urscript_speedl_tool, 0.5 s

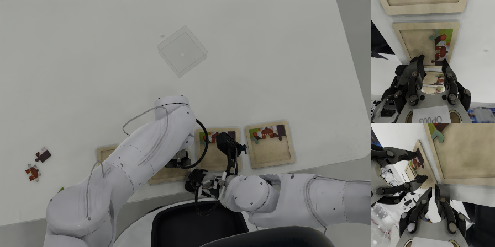R 7 1376 208, -63 70 32, 63 71 -32, 6. L -22 1374 271, 1 100 -6, -14 6 99, 41. Camera 1392, 0 97 24, 100 0 0

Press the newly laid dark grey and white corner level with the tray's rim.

speedl(in_tool([0.000, 0.000, 0.000, 0.00, 0.00, 0.00]), a=5) # right
rq_move(239) # right
speedl(in_tool([-0.014, 0.016, -0.014, 0.00, 0.00, 0.00]), a=5) # left
rq_move(162) # left
